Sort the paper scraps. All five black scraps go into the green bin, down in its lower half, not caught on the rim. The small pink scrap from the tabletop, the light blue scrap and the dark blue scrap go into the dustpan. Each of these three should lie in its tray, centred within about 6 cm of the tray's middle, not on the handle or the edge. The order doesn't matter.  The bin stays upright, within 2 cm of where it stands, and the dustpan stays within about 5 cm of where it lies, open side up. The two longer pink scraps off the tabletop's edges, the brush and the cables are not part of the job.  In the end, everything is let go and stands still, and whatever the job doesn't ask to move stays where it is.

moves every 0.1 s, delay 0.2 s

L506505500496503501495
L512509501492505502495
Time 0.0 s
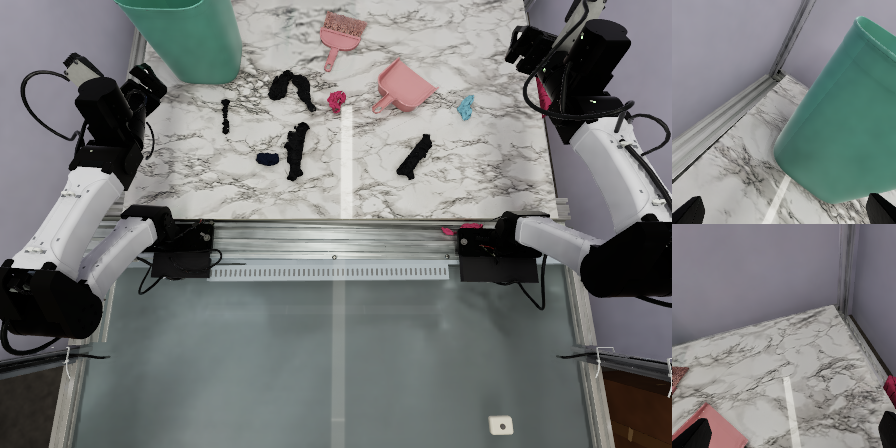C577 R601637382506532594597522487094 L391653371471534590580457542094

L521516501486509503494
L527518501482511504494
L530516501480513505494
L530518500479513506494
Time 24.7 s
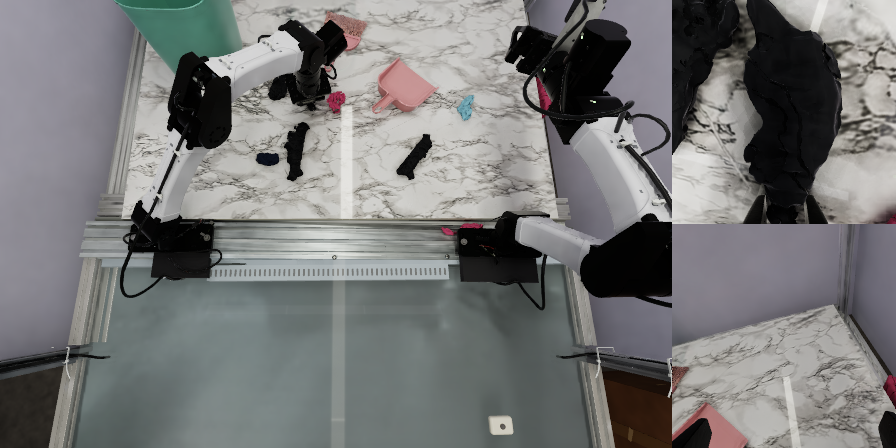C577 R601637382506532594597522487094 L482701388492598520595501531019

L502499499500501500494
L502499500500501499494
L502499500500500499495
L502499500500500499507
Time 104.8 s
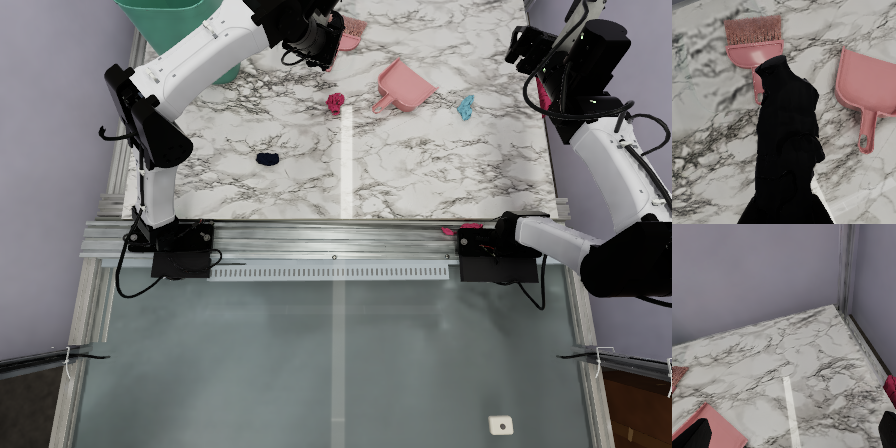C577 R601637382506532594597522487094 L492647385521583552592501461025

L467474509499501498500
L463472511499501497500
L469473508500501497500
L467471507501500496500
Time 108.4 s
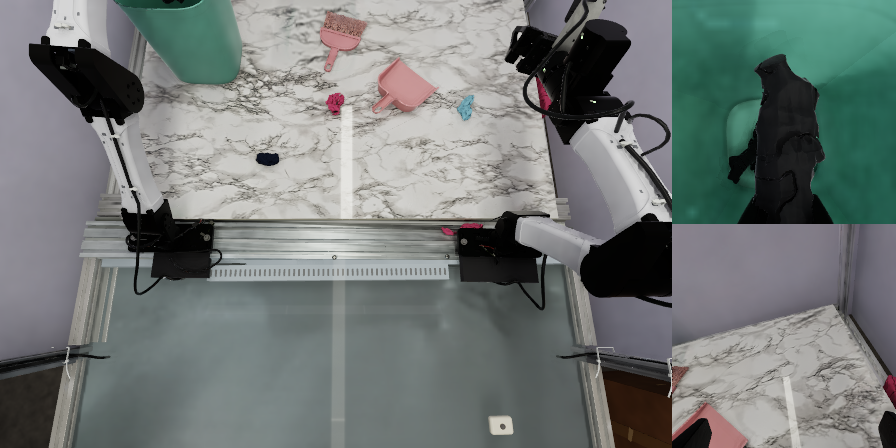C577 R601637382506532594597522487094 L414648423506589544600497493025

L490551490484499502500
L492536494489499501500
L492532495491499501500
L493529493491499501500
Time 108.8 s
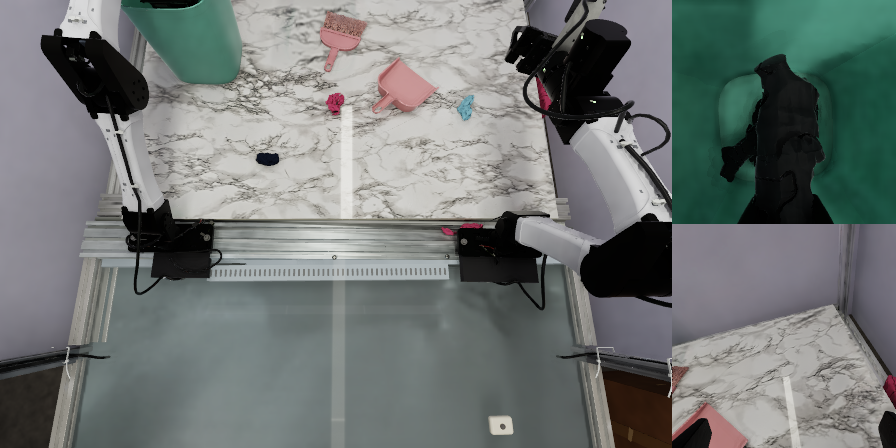C577 R601637382506532594597522487094 L413662421503595532600499494025

L493527493491499501500
L494525494492499500500
L494524493492499500500
L495522493493499500500
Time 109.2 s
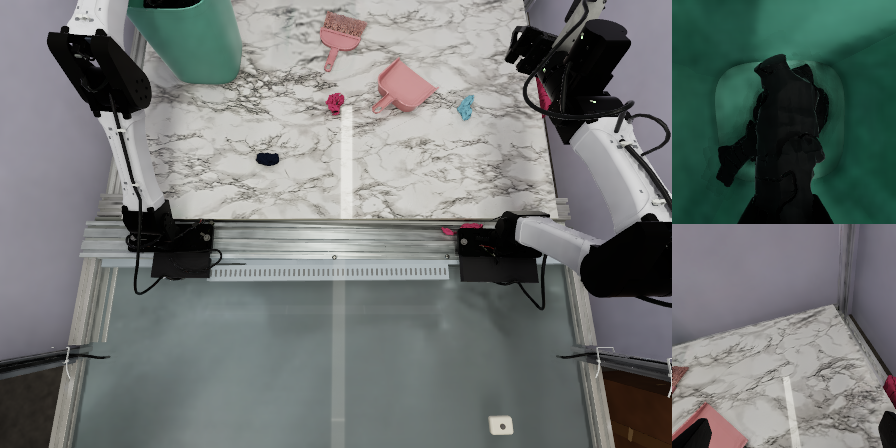C577 R601637382506532594597522487094 L412668420501596527600501495025

L495520493494499500500
L495520494494499500500
L495520494494499499500
L496516495494499499500
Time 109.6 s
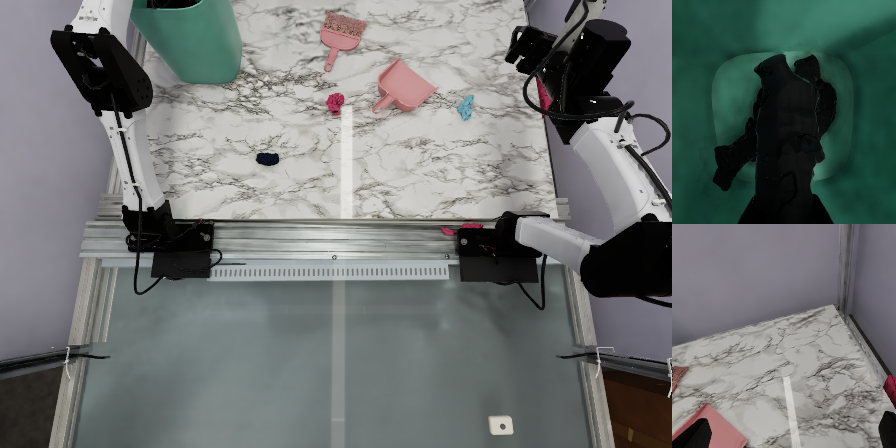C577 R601637382506532594597522487094 L411672419499597523600502495025

L496515495495499499522
L496514495495499499522
L496510495495499499516
L496509495496499499500
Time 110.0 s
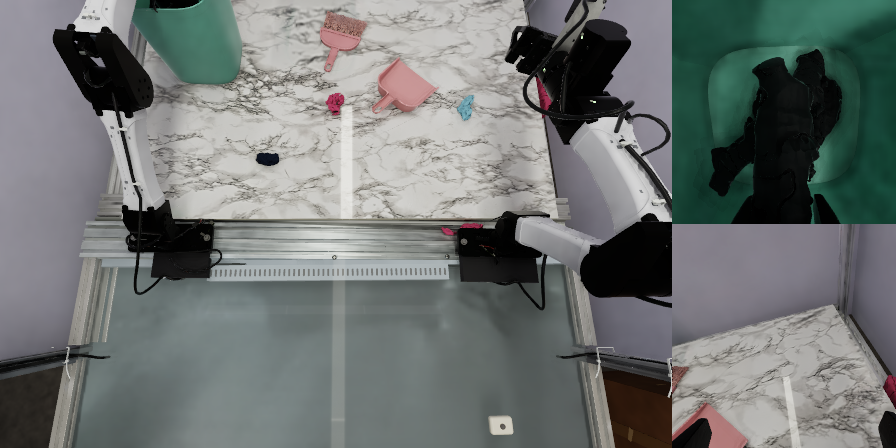C577 R601637382506532594597522487094 L411674419499598522600502495046

L496509495496499499500
L497507495496499499500
L498505495497499499500
L499505495497499499500
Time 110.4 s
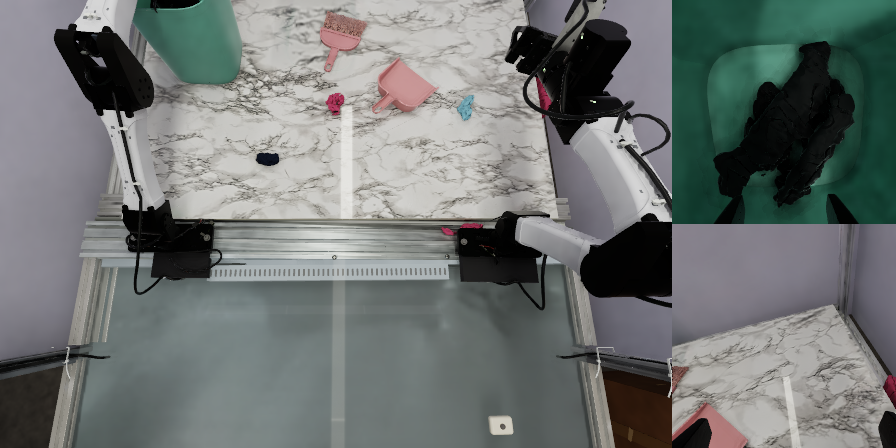C577 R601637382506532594597522487094 L410675419499598521600502495047

L501502496
L501501497
L501500497
L501500498
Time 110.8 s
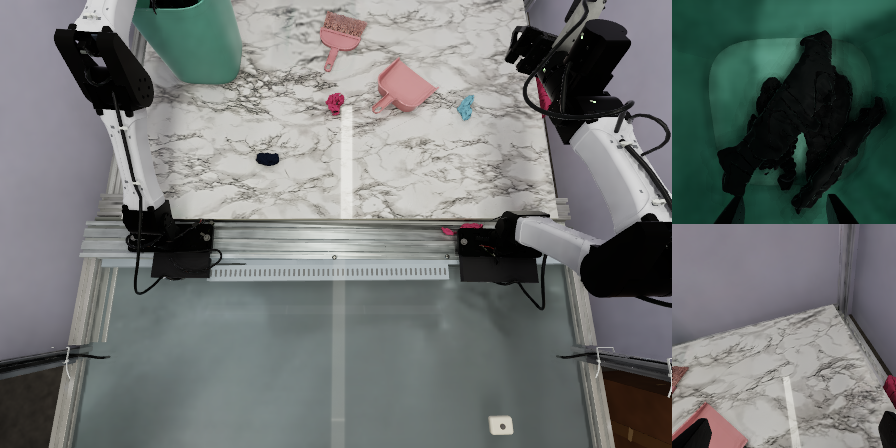C577 R601637382506532594597522487094 L409676419498598519600502496047

hold
hold
hold
hold
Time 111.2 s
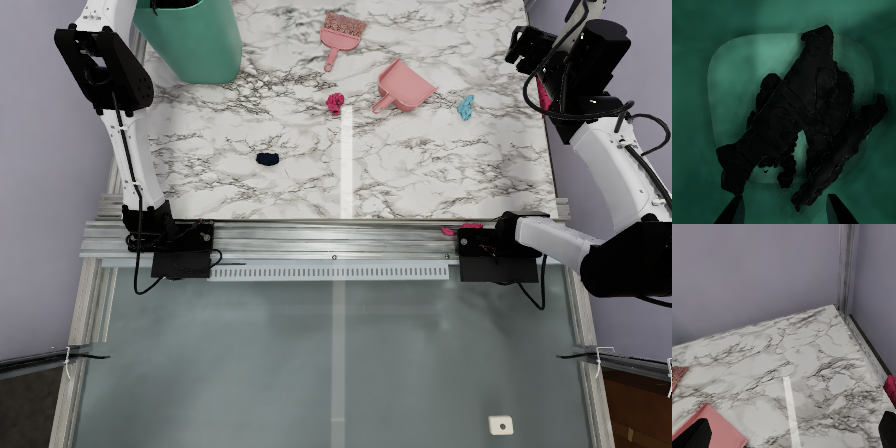C577 R601637382506532594597522487094 L409677418499598518600502497047

L501498501
L501498501
L501498501
L501498501
R498507500495500500495 L501485504504500499500
R496514500489499500495 L502472506508500499500
R494521500484499500494 L502458509512500499500
R492522499481499500494 L502445511516500499500
R491521498481499500494 L502436512518500499500
R490522496481499500494 L502428509520500499500
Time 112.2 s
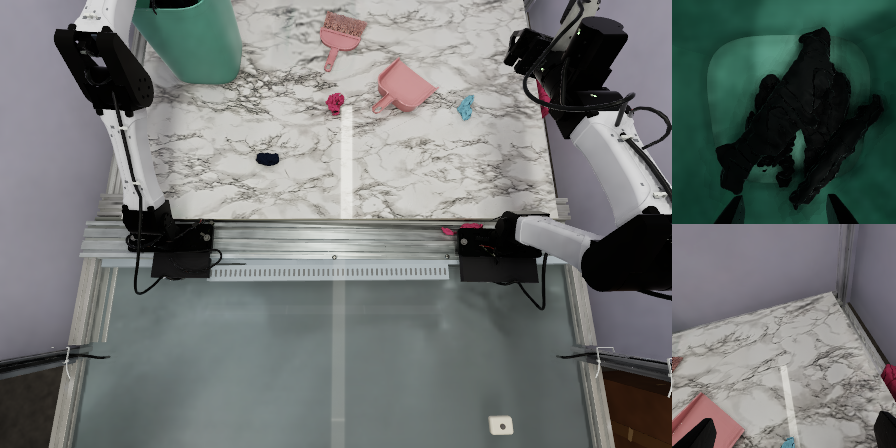C577 R601641382506541591597521485088 L410675418499598520600502497047

R491524495480500500494 L501426505520500499500
R491524494480500500494 L501432500519500499500
R491524494479500500494 L501434495518500499500
R491524493479500500494 L500436490517500499500
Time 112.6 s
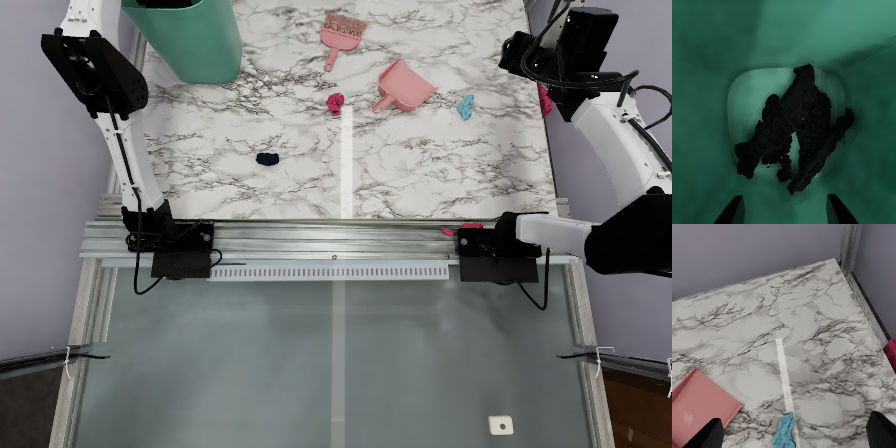C577 R598647382504556583597518483079 L410660421500594533600501497047

R492523493480500500494 L500442488516500499500
R492524491479500500494 L499447482515500499500
R491524491479500500494 L498451478515500499500
R491523491479500500494 L498454476515500499500
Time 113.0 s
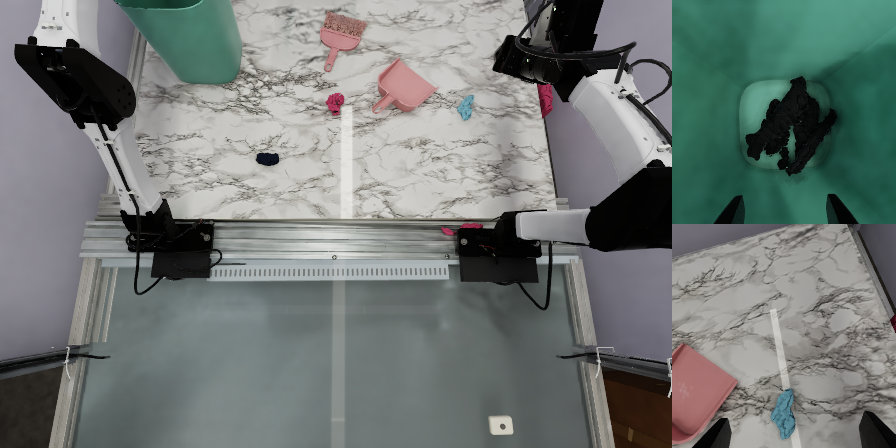C577 R596654383503572570597514481070 L410643415501590544600500497047

R490523490479500500494 L497455474515500499500
R490524488479500500494 L497458472515500499500
R490522488479500500500 L496464471514501500500
R489522488479500500500 L496470469512501500500
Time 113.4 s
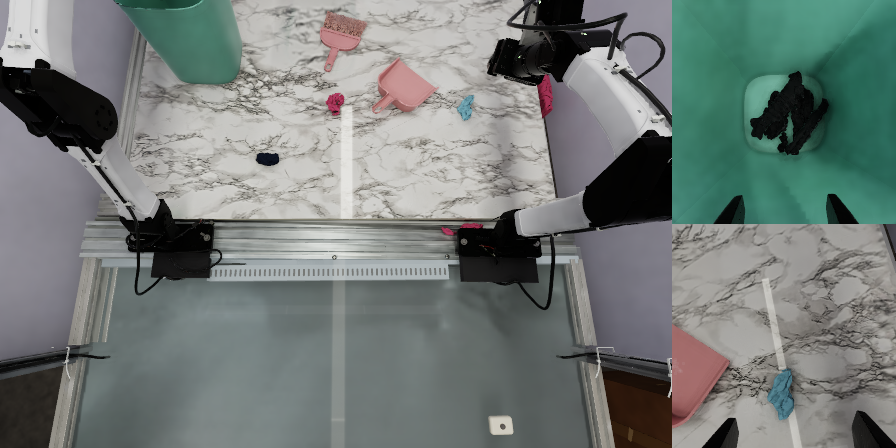C577 R594660383503583556597511479061 L409634404502586551600500497047

R489522488478499500500 L496473467512501500500
R488522487478499501500 L496477468511501500500
R489522485479499501500 L497481468510501500500
R489519484480500501500 L497482472509501501500
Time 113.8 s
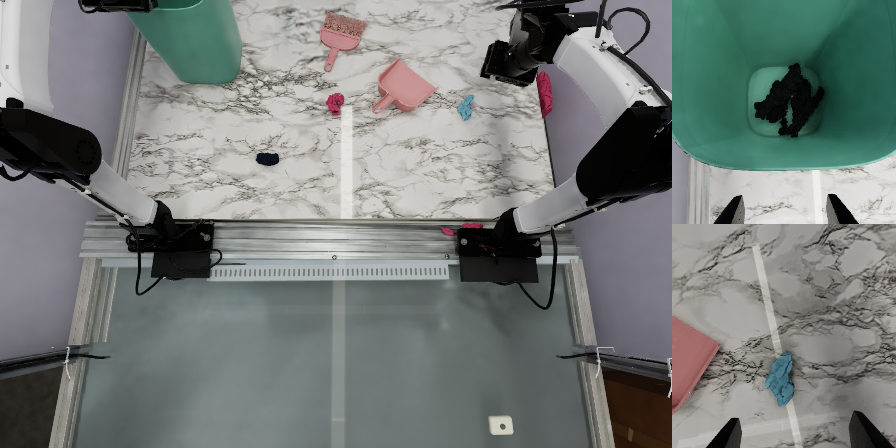C577 R592667383503591540597506478060 L408629391502584555600499497047

R489516484482500501500 L498485477508502501500
R490512486484500501500 L498488483507502501500
R491510486486500501500 L498491487506502501500
R493506487489500501500 L498492494505502501500
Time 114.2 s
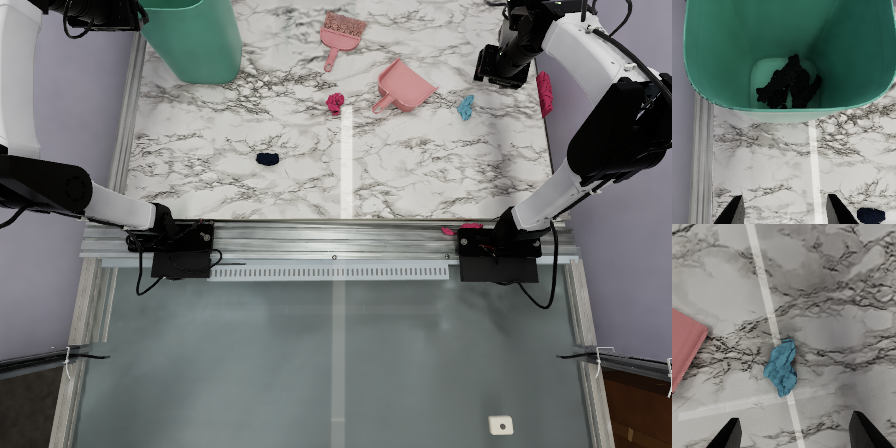C577 R591671382503596528597504478060 L407626381503581558600499497047

R493507487489500500500 L499493499505502501500
R492507488488499500500 L499493503505502501500
R491509488487499500500 L499494504504502502500
R491510488487499500500 L499493504504502502500
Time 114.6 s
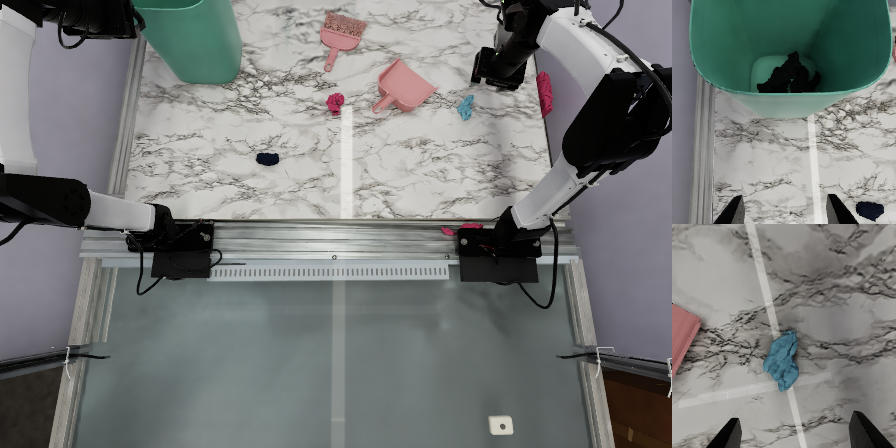C577 R590674382502598520597502478060 L407625378503581559600498497047

R492510486486500500500 L499492504505502502500
R492508486487500500500 L499493504505501501500
R493506487488500501500 L499493504504501501500
R494504486490500501500 L499496503
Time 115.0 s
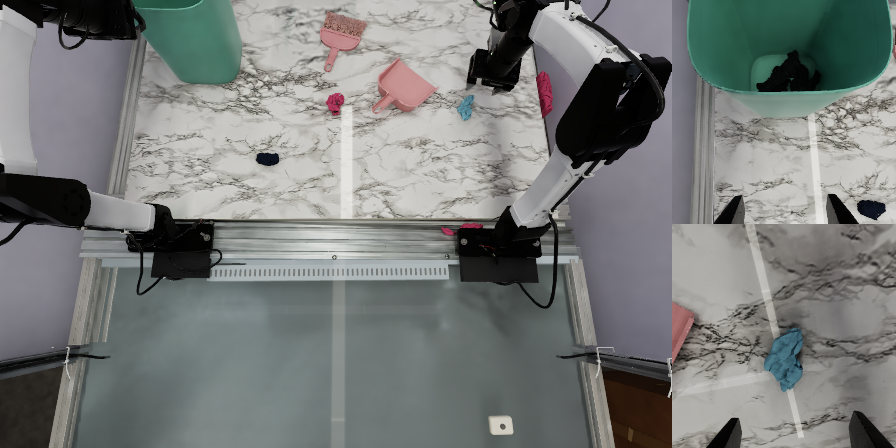C577 R589677382502599512598500478060 L407625378503580560600499496047

R495501487492500500500 L500499503
R495500488494500500500 L500500502
R496499489494500500500
R496499489494500500500
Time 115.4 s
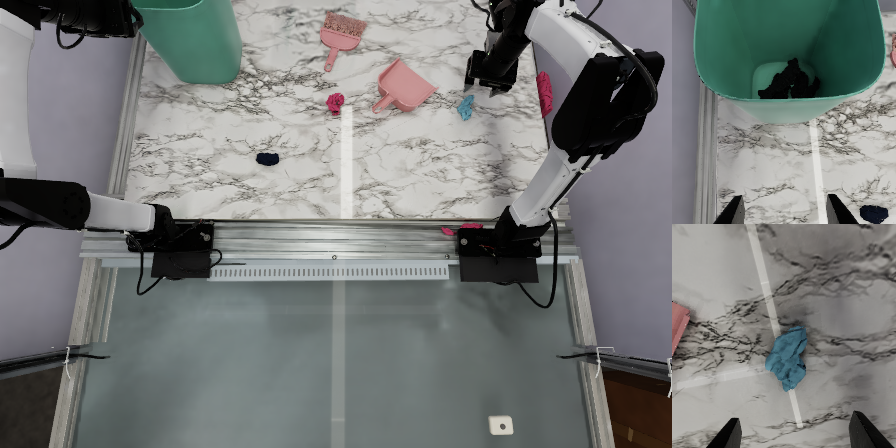C577 R588678382502600509598500478060 L407623379503578562600500495047

R496500490495500500500
R497501492496500500500
R499501495
R500501497
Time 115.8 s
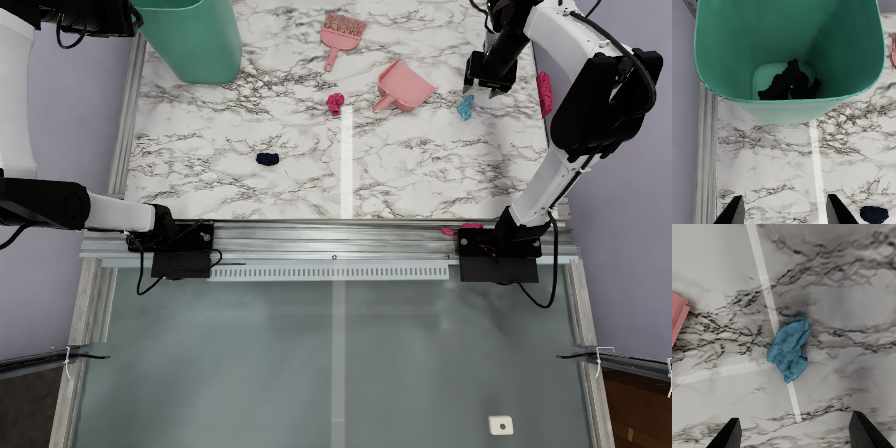C577 R587678380502600506598500479060 L407623379503578562600500495047

hold
hold
hold
hold
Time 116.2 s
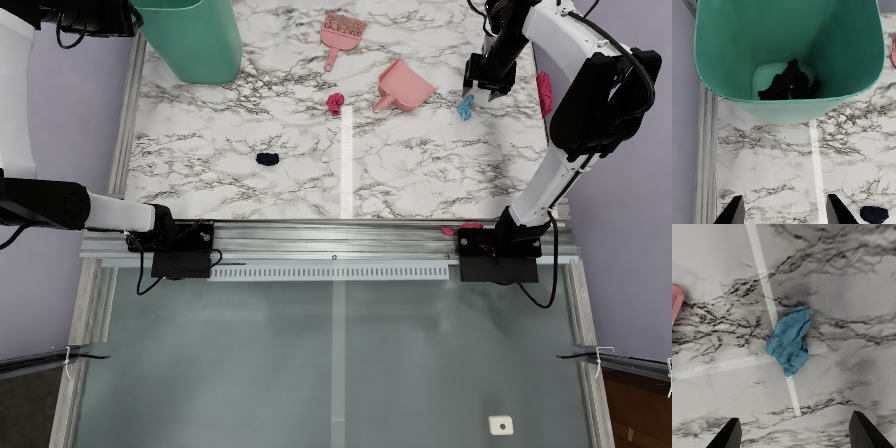C577 R587678379502600503598499478060 L407623379503578562600500495047

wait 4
R501512504
R502525506
R503538508
R504549507
R504547505
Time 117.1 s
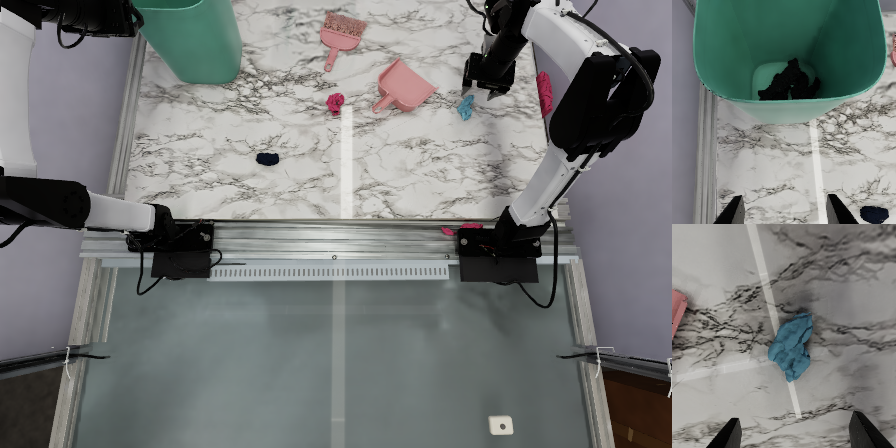C577 R587680380501600505598500478060 L407624379503579562600500495047

R504539504
R503527503
R503520502
R503515500501500500495
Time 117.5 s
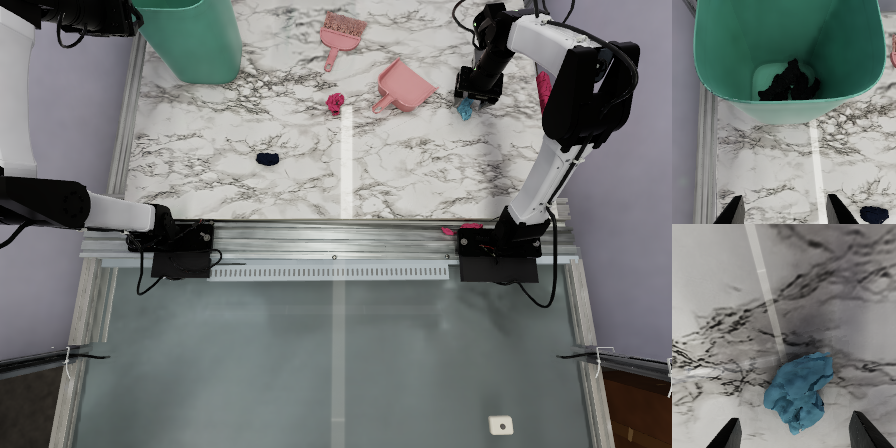C577 R587693381502600503598499478060 L407623379503578562600500495047

R504512498500500500495
R504510496499500500494
R505509496498500500494
R504509495498500500494
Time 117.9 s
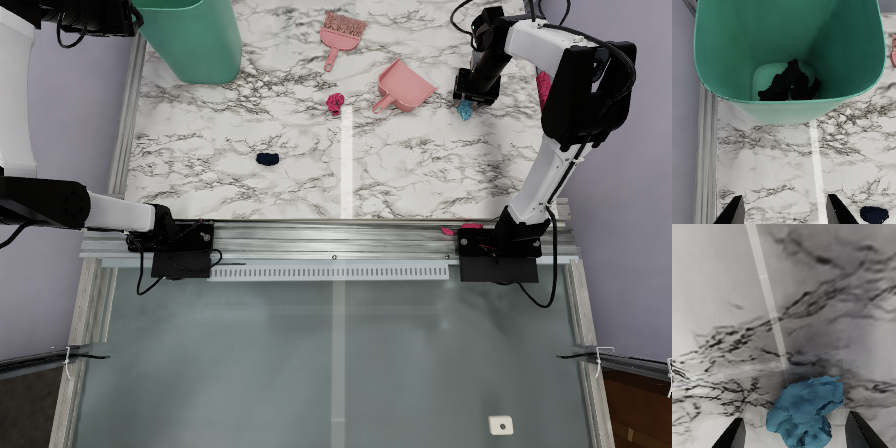C577 R586694382501600505598500478055 L407623379503578562600500495047

R504509494498500500494
R504508495498500500494
R504505497499500499494
R503502500500500500494
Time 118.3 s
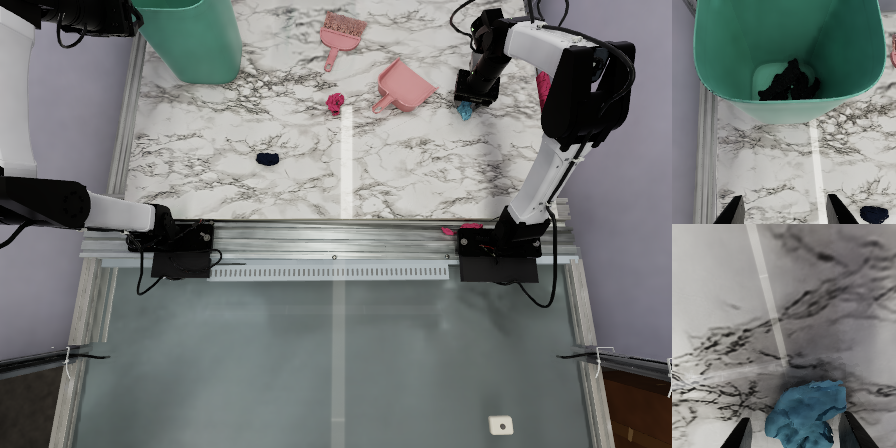C577 R587696381501600504598500478045 L407623379503579562600500495047

R501500500500499500494
R501499499500499500494
R500499499500500500494
R500499499500500500494
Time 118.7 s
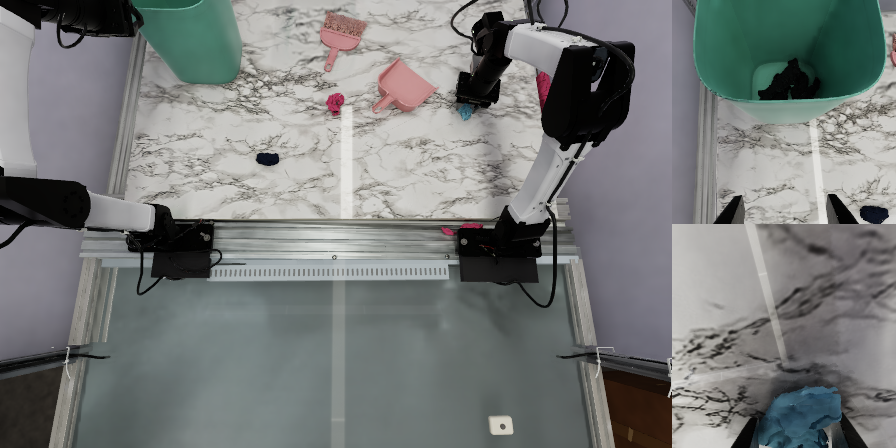C577 R587697381501600504598500478037 L407623379503579562600500495047

R500499500500500500494
R500498500500500500494
R500499500500500500494
R500499500500500500494
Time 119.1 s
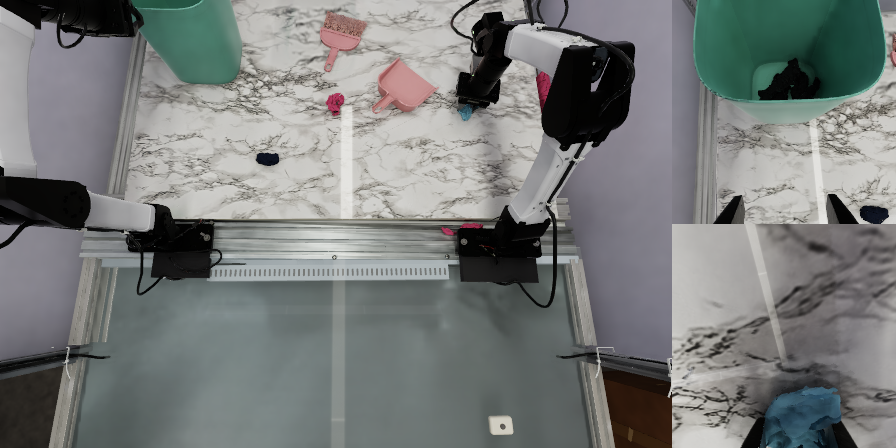C577 R587697381501600504598500478030 L407623379503579562600500495047

R500499500500500500495
R500499500500500500495
R500486500500500500507
R500473500
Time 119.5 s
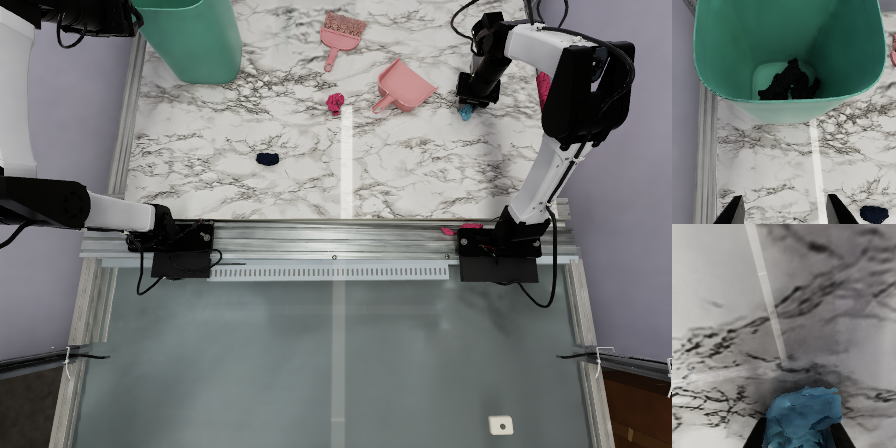C577 R587697381501600504598500478029 L407623379503579562600500495047

R500451501
R499430503
R499438504503500500500
R500455499
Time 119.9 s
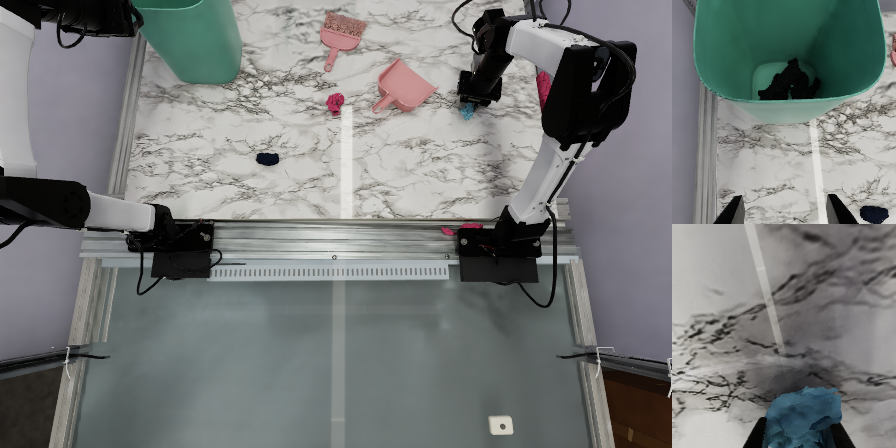C577 R587691382502600502598499478029 L407623379503579562600500495047

R501478493
R501490493
R500491498
R500491500
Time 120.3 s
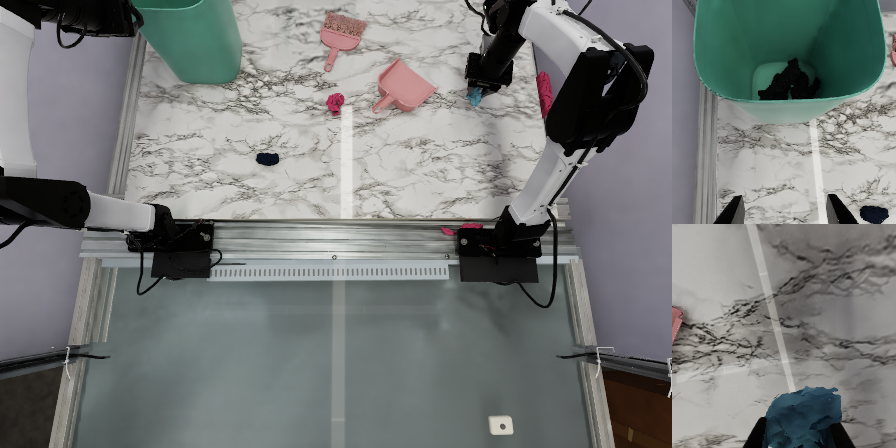C577 R587681381501600503598499478029 L407623379503579562600500495047

R499491502
R499492503
R499492504
R500494503
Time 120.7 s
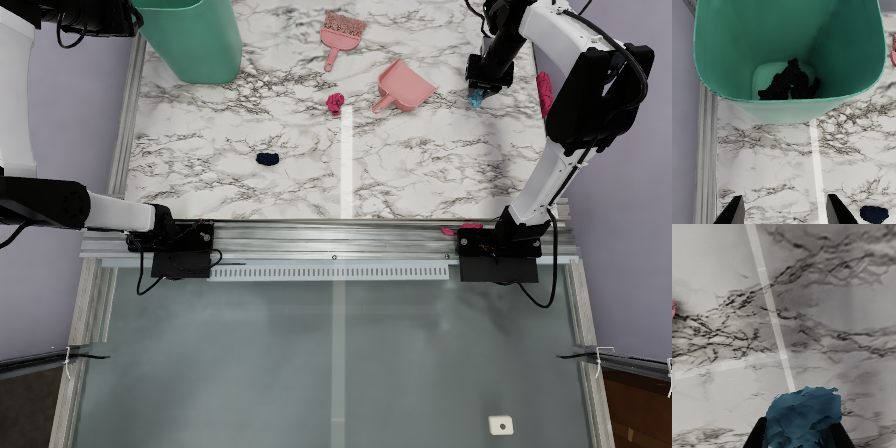C577 R587681381501600502598499478029 L407623379503579562600500495047

R500496502
R501498501
hold
hold
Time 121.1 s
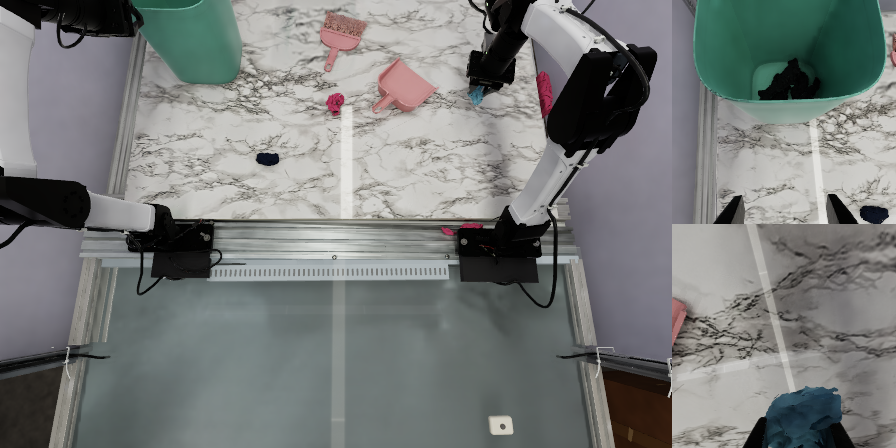C577 R587679381501600504598500478029 L407623379503579562600500495047

hold
R488499506500502500500
R476496512501503500500
R464495518501506501500
R455502517498506501500
R456511513495508500500
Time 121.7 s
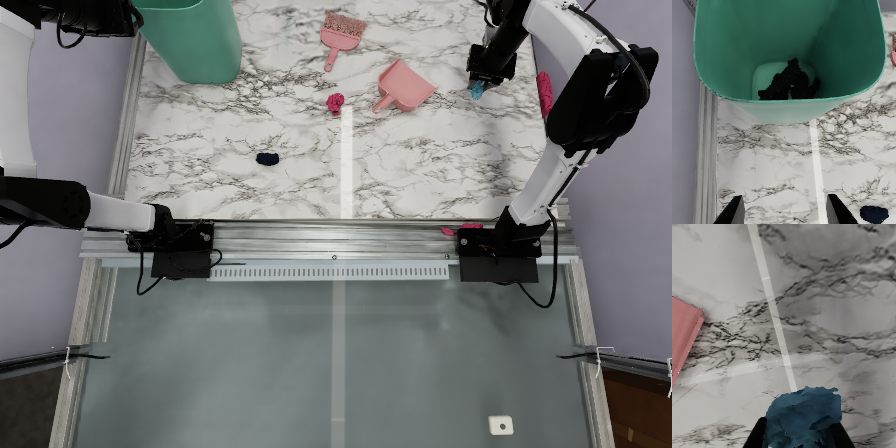C577 R583674386501600510597502477029 L407623379503579562600500495047

R457515510494509500500
R457514510494510501500
R457512511495510501500
R456516511496510501500
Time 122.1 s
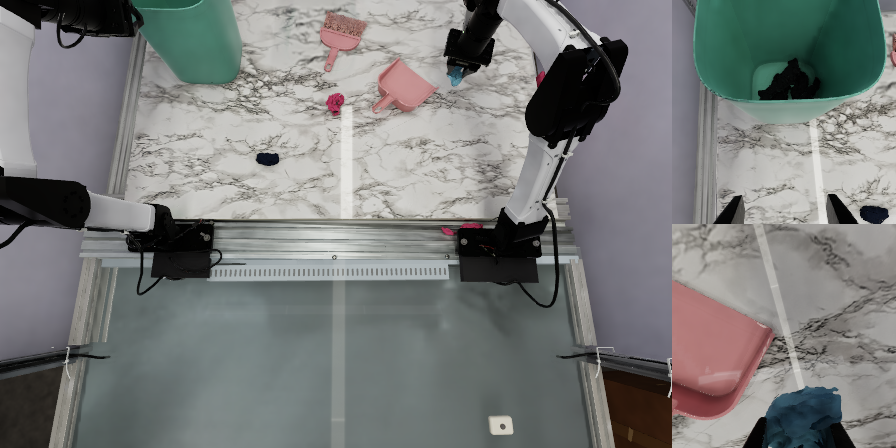C577 R570673392500599510596503473029 L407623379503579562600500495047

R456521509495510501500
R457524507495510500500
R457529508495509500500
R458532508496509500500
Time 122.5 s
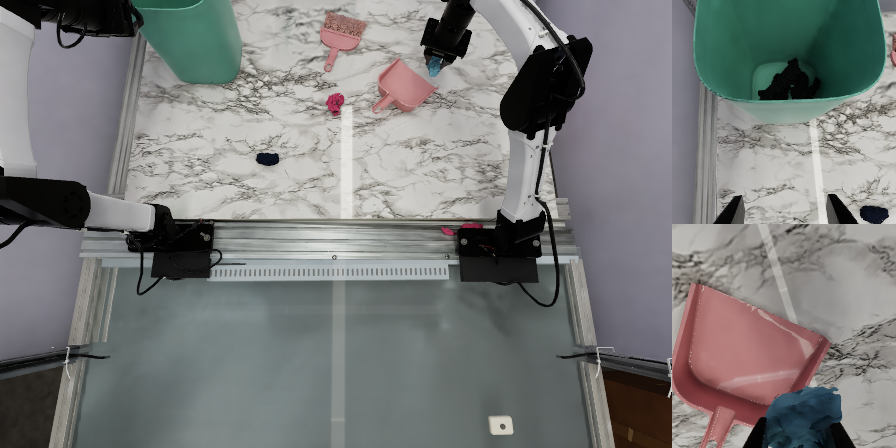C577 R559673398499599512594505467029 L407623379503579562600500495047

R462534506496509500500
R474530501495507499500
R485533497494506498500
R494534495493504498500
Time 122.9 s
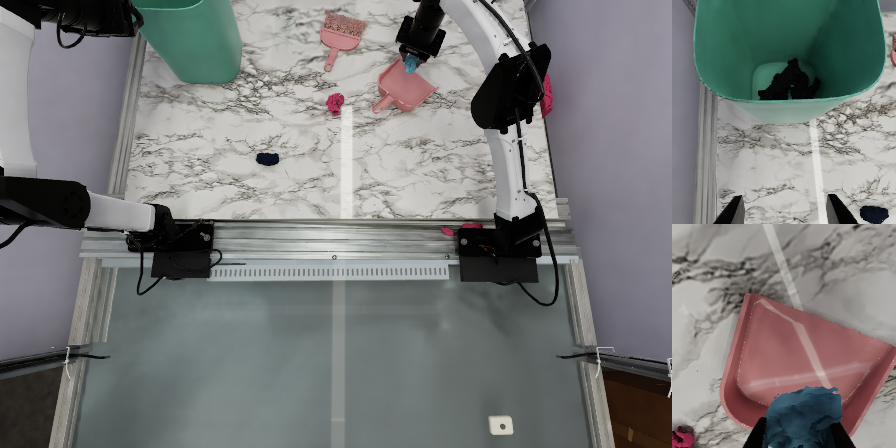C577 R545679403498599514592508461029 L407623379503579562600500495047

R497536495493503498500
R496538495493502497500
R496539495493502497500
R496538496494502497500
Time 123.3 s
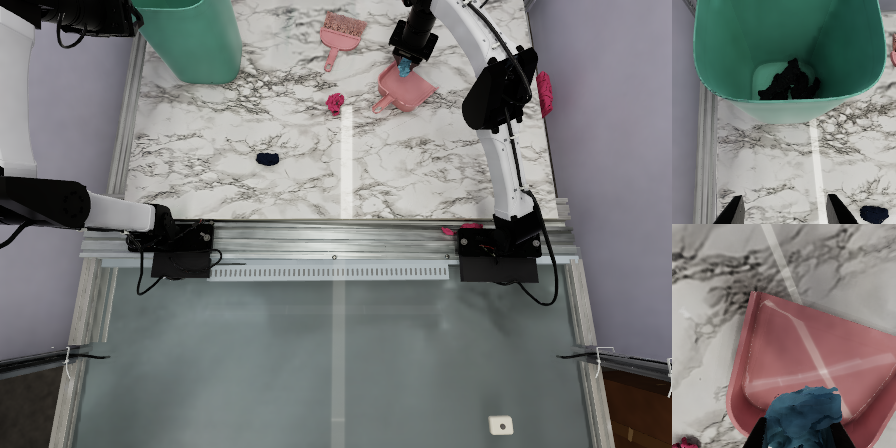C577 R544681403499599512591506458029 L407623379503579562600500495047

R496534497494501498500
R495531497495501498500
R495531497495501498500
R495530496495501498500
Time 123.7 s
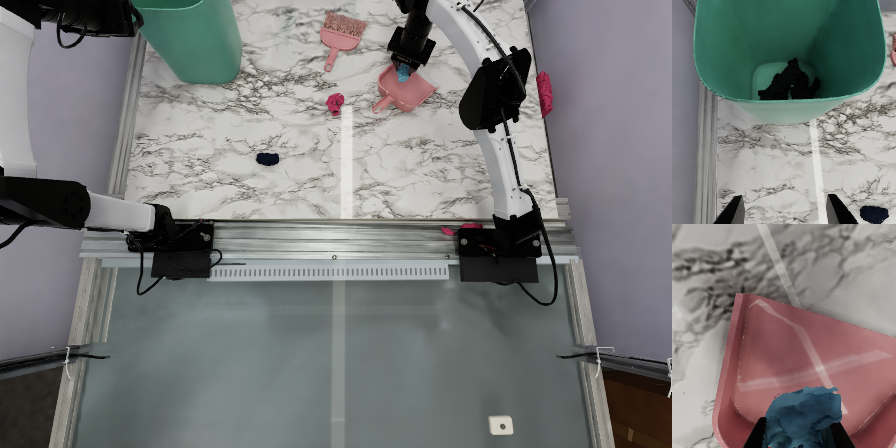C577 R544687403500600508590503457029 L407623379503579562600500495047

R495525497496500498500
R495520498497500499514
R495518498497500499513
R496518496497500499510
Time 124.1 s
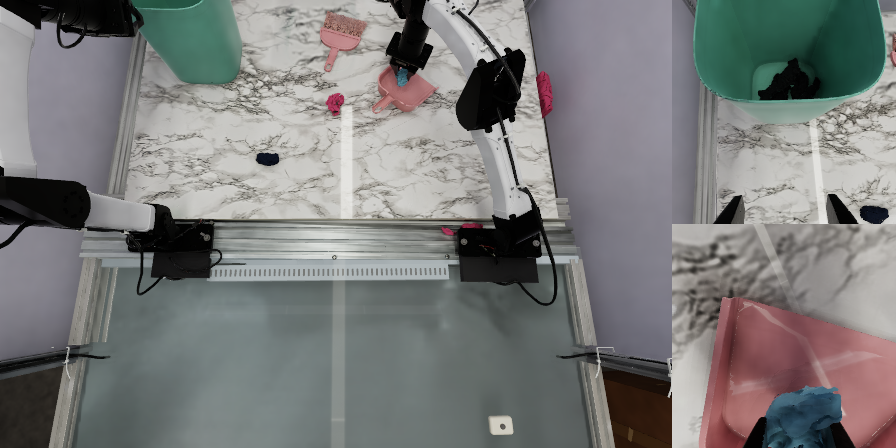C577 R544690403501600507590502457032 L407623379503579562600500495047

R496518496497500499500
R496519495496500498500
R497519494496500498500
R497517494496500498500
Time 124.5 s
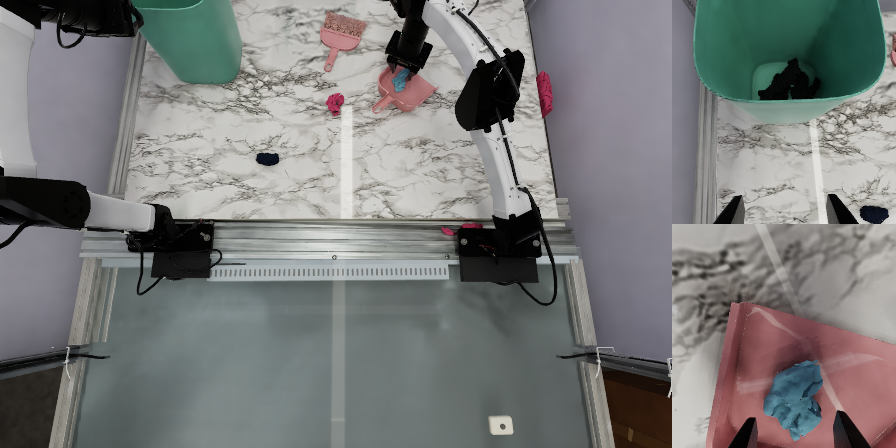C577 R544690403501600507590502457041 L407623379503579562600500495047

R498507497
hold
R501497501
R501497501
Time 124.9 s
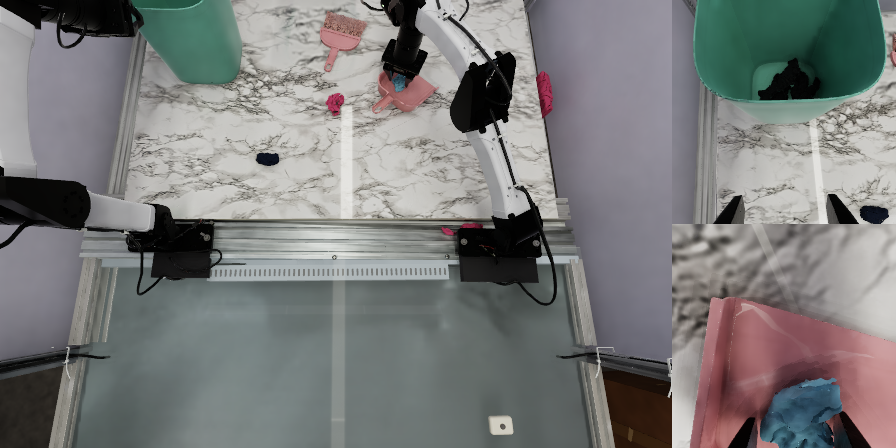C577 R543695402503600504590499457041 L407623379503579562600500495047

R501497501
R501497501
hold
hold
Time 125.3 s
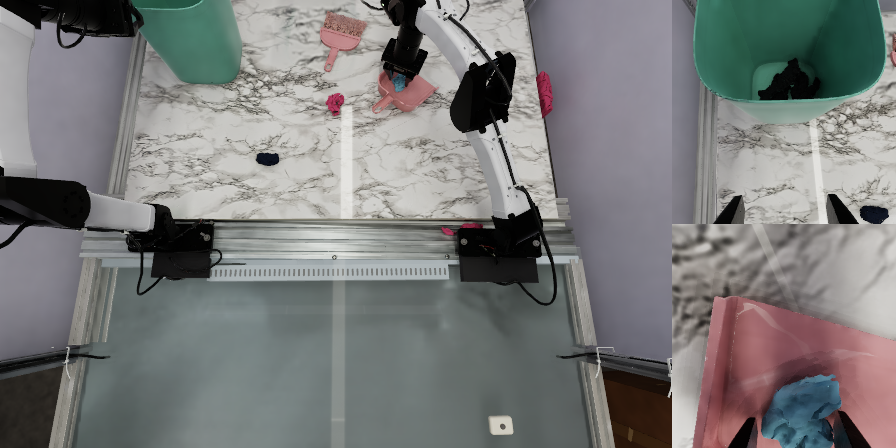C577 R543694402502600504590500457041 L407623379503579562600500495047

hold
hold
hold
hold
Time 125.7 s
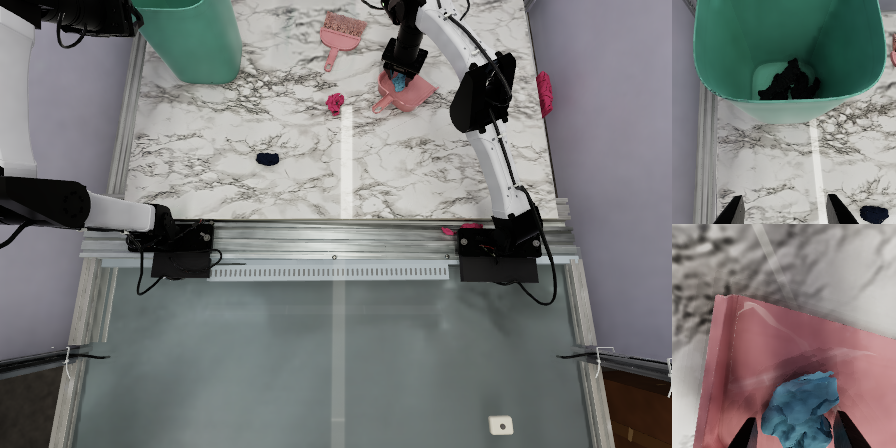C577 R543694402503600504590499457041 L407623379503579562600500495047

hold
R501487501502501502500
R501474501504501503500
R489461494507497502500
R476449487509492501500
R465446483512489501526
R457450479512486500526
R458458479512486499517
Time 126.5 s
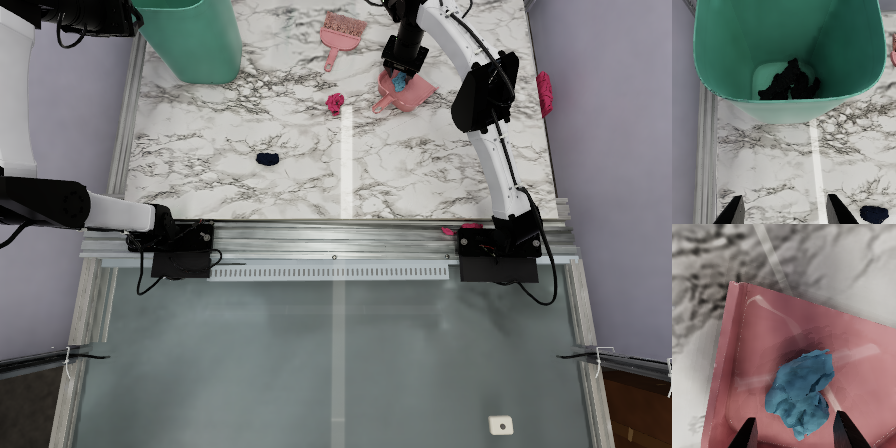C577 R541690401502600506591500459046 L407623379503579562600500495047

R461468481511487499500
R464473484512487498500
R465473487513488499500
R462474486514486500500
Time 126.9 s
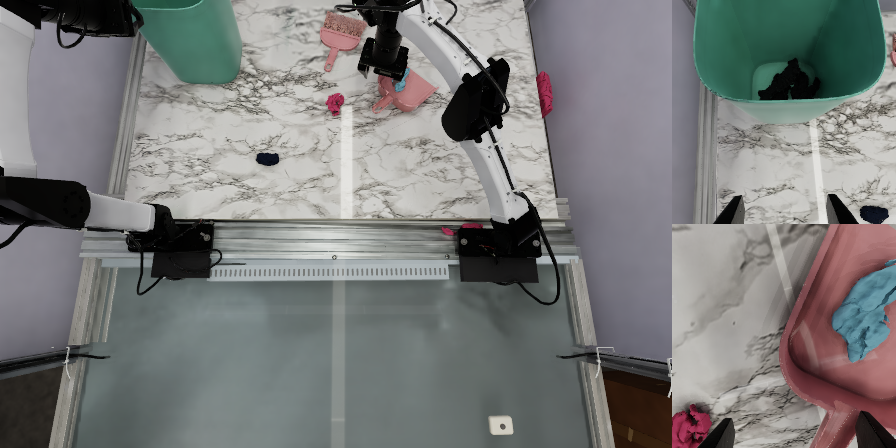C577 R526683392503599514596501473067 L407623379503579562600500495047

R459475488515486501500
R461478490515486501500
R471480495512490501500
R476483497511491501500
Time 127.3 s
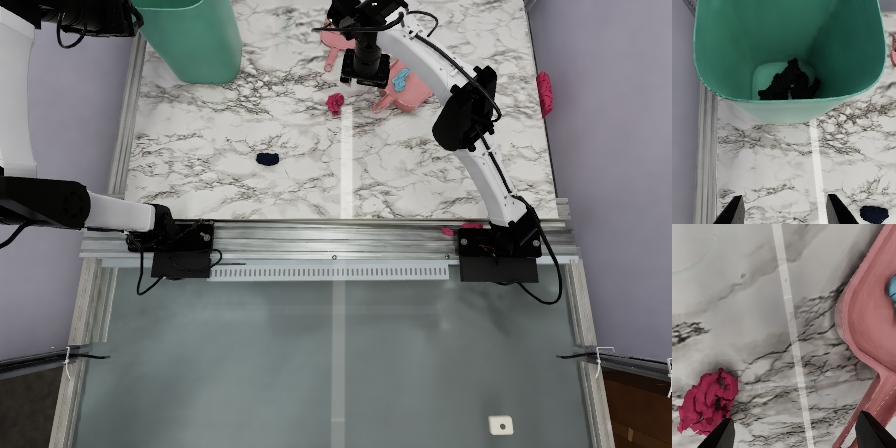C577 R514681386502598522599501486067 L407623379503579562600500495047

R480484499510492501500
R480486500510492501500
R479487498510492502500
R480488498509493502500
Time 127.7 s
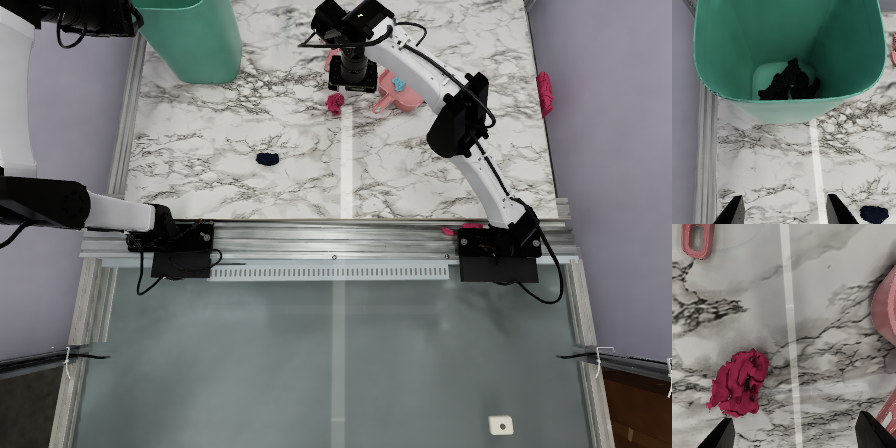C577 R509680384502596526600501492067 L407623379503579562600500495047

R482489499508494502500
R485486500508495502500
R486486501508495502500
R486487501508495502500
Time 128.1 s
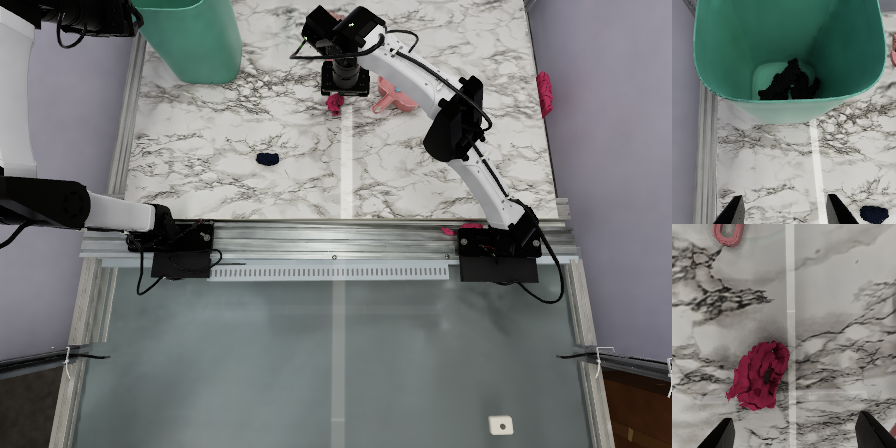C577 R505681382500596529600501497067 L407623379503579562600500495047

R486487501507495502500
R489488501506495501500
R491488502506496501500
R493489503505497501500
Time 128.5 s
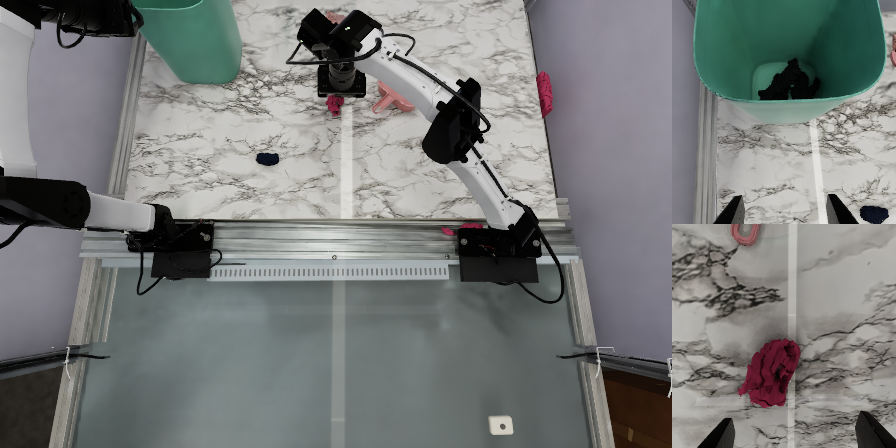C577 R502680381499595532600501500067 L407623379503579562600500495047

R495493502504497500500
R495493502504497501500
R496495501504497500500
R496496500503498500500
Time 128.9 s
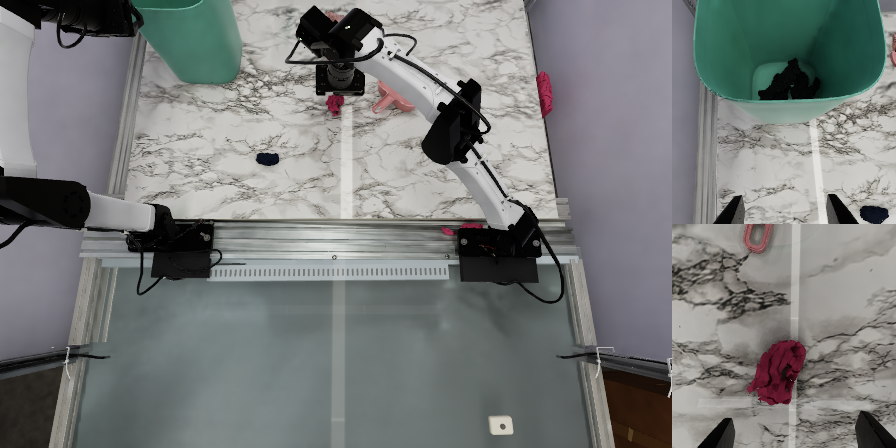C577 R502679382498594533600502500067 L407623379503579562600500495047

R497495500
R498493501
R499493502
R501493502
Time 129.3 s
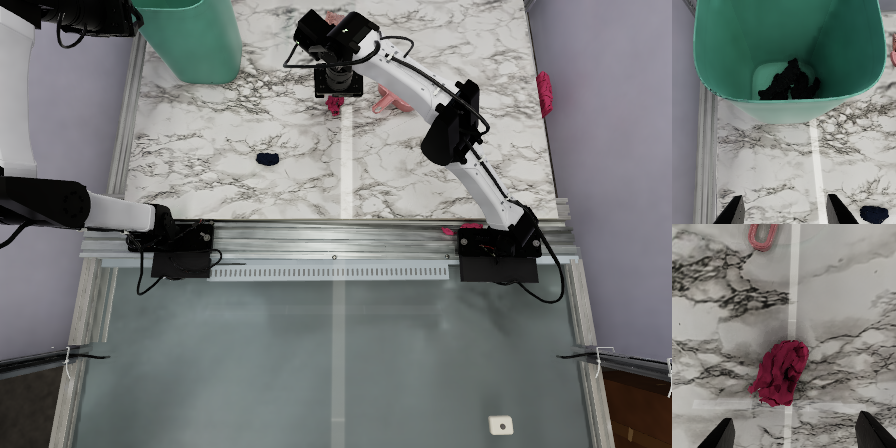C577 R501680382498594535600501503067 L407623379503579562600500495047

R501493501
R501493501
R501495500
R501498501
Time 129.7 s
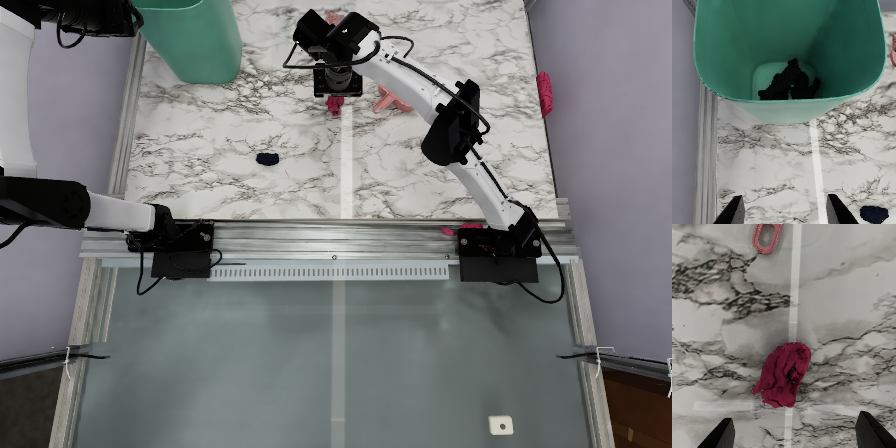C577 R500679382498593536600501503067 L407623379503579562600500495047

hold
R501502500
R501502500
R501502500
